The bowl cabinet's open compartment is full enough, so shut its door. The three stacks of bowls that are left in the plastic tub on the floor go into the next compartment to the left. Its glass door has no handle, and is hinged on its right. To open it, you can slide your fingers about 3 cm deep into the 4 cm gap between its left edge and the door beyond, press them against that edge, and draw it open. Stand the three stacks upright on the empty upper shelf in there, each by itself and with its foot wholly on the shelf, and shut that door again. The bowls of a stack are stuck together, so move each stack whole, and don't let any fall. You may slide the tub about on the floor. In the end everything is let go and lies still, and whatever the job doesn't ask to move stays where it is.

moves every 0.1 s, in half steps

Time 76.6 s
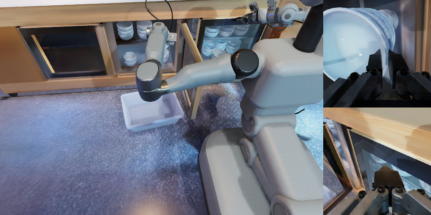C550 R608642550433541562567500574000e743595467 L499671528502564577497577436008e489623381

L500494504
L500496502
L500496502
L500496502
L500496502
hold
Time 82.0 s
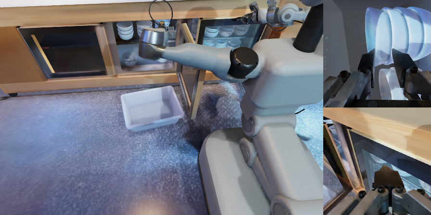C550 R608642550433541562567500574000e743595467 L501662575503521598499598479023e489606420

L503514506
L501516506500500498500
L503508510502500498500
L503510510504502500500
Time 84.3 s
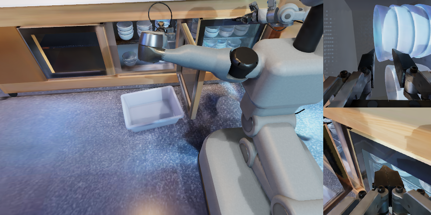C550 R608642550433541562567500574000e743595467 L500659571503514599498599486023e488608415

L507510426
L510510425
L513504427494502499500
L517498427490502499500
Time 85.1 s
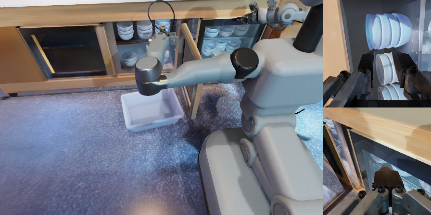C550 R608642550433541562567500574000e743595467 L504655543505527596498596473023e489619383

L539450434482506502500
L544446420478508502500
L549438416478508504500
L547438416476508504500
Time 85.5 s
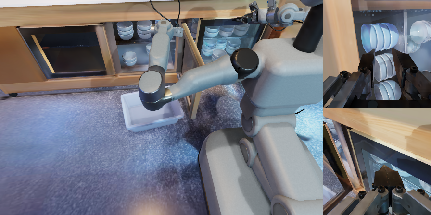C550 R608642550433541562567500574000e743595467 L511645527508544590495590457023e492626372

L547448430480508502500
L542456444484508502500
L549474453481508504500
L556476461483506504500
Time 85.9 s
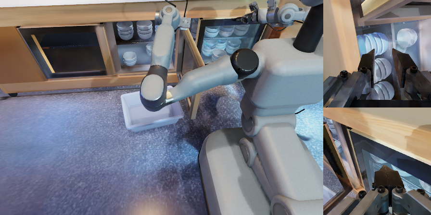C550 R608642550433541562567500574000e743595467 L519637516511555583492583445023e492627373

L569486473483508504500
L574492479483510504500
L578500486485510505500
L577504492487508505500
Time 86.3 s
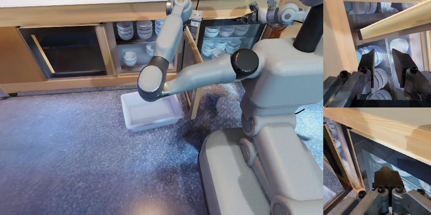C550 R608642550433541562567500574000e743595467 L533634513513563576487578438023e489622381

L577508492485508505500
L577508490485510505500
L575508490486510503500
L575510490484508502500
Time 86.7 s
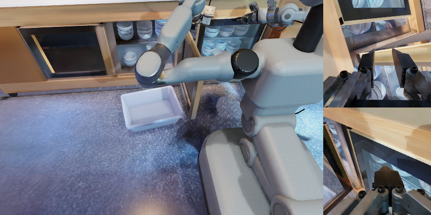C550 R608642550433541562567500574000e743595467 L548635512516570570483571432023e487615392

L567524491485508505500
L561540492487508505500
L539564490490504503500
L521578490492504501500
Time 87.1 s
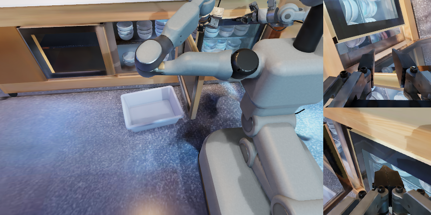C550 R608642550433541562567500574000e743595467 L557641513517574565479568430023e487610398

L497582486494502501500
L482580484
L466554482
L456532481
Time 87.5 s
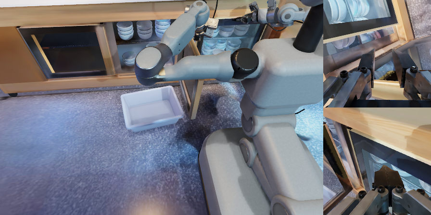C550 R608642550433541562567500574000e743595467 L553652511518574565478567429023e487615392

L439516484496494500500
L431514483496490500500
L423514484496488500500
L427508487498488500500
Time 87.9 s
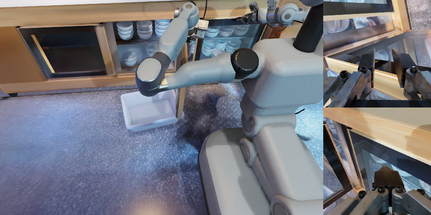C550 R608642550433541562567500574000e743595467 L539653509514574565483567428023e488620383

L429506491498488502500
L430506495498488500500
L427506503498486500500
L425508507496486500500
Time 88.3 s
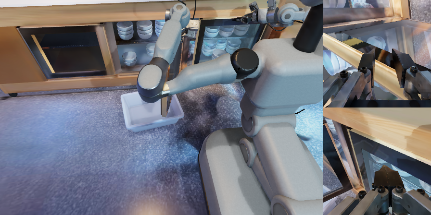C550 R608642550433541562567500574000e743595467 L525653509508574566489567426023e490622379

L427506511496488500500
L426506515498486500500
L428508521498486502500
L431510525496486502500
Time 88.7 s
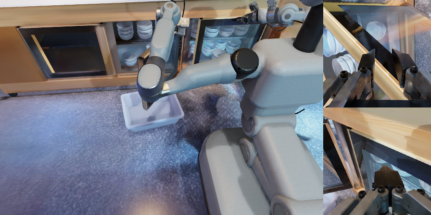C550 R608642550433541562567500574000e743595467 L511652513502574567495567426023e489622380

L435510530496488500500
L436510532498488500500
L438512536496488500500
L440512540496488500500
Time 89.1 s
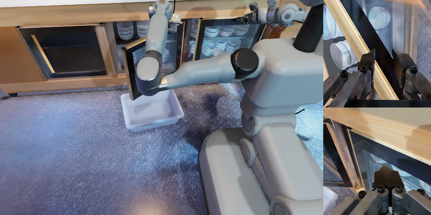C550 R608642550433541562567500574000e743595467 L499652521497574567501567426023e488618385

L443512545496486500500
L445512545496486500500
L453512548496488500500
L455514550496488500500
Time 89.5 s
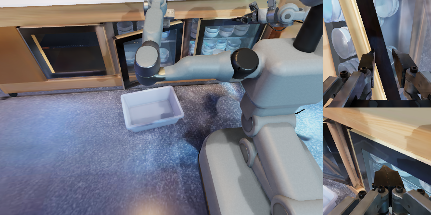C550 R608642550433541562567500574000e743595467 L489652532491574566508567426023e487613395

L458514554496488500500
L460514554496488500500
L467514553496488500500
L471514551496488500500
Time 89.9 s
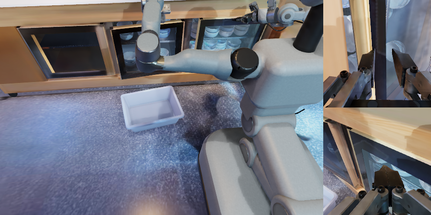C550 R608642550433541562567500574000e743595467 L482652544486574565514567427023e487608406

L480514538496492500500
L487514527
L492514519496496500500
L494514518
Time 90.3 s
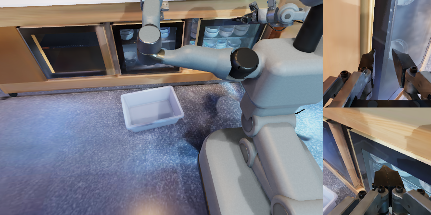C550 R608642550433541562567500574000e743595467 L479653550484575564517566427022e488605412

L497510512
L500500500500500500500
L500500500
L503508506
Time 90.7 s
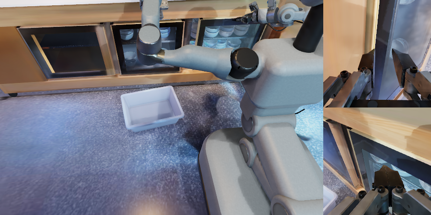C550 R608642550433541562567500574000e743595467 L478651550484575564518566427023e488605412

L504512502
L506510501
L506510501
L507504489
L509498475
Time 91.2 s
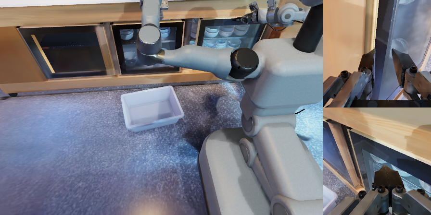C550 R608642550433541562567500574000e743595467 L478651549484575564518566427023e488605411

L508492457
L509488451
L509492469
L511494473
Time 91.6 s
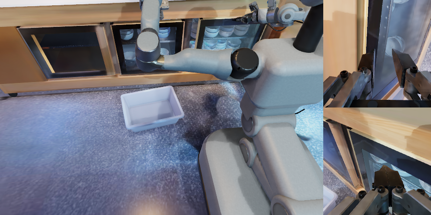C550 R608642550433541562567500574000e743595467 L479648542484575564518566427023e487607405

L509496469
L507496469
L508498477
L508500481
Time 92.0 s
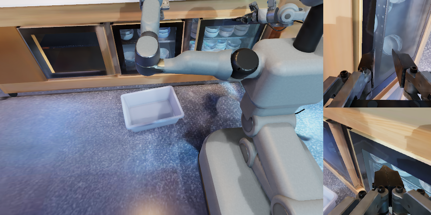C550 R608642550433541562567500574000e743595467 L479646537484575564518566427023e487609401

L506500482
L506502482
L506502482
L506502481
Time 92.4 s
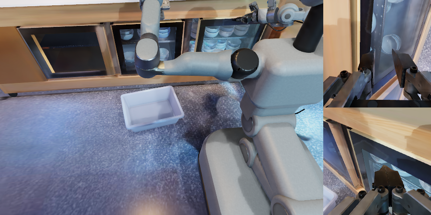C550 R608642550433541562567500574000e743595467 L480644534484575564518566427023e487610399

L506502484
L505504490
L505506494
L505508494
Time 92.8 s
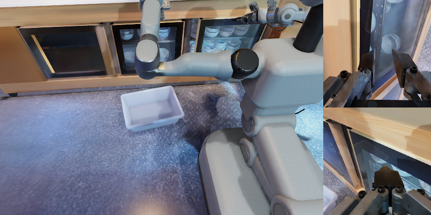C550 R608642550433541562567500574000e743595467 L480644533484575564518566427023e487611398

L505510494
L505508494
L502508496
L502508496
L502508496
L502508496
L504508496
L502508496
L502506496
L502506496
L502506498
L502506498
L502506498
L502506498
L502506498
L502506498
L502504498
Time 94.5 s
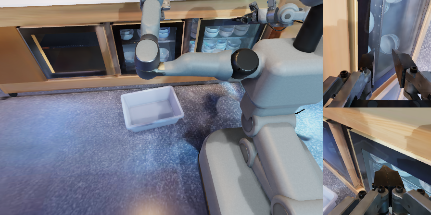C550 R608642550433541562567500574000e743595467 L480644533484575564518566427023e487611398

hold
hold
hold
hold
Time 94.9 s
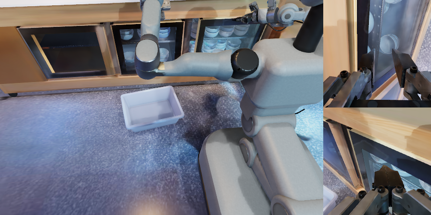C550 R608642550433541562567500574000e743595467 L480645533484575564518566427023e487611398

hold
hold
hold
hold
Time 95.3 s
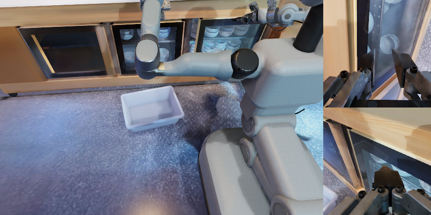C550 R608642550433541562567500574000e743595467 L480645533484575564518566427023e487611398

hold
hold
hold
hold
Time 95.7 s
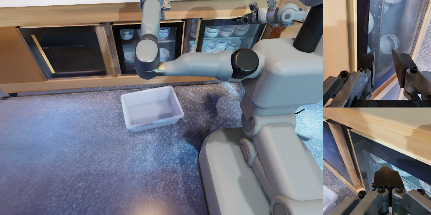C550 R608642550433541562567500574000e743595467 L480645533484575564518566427023e487611398

done
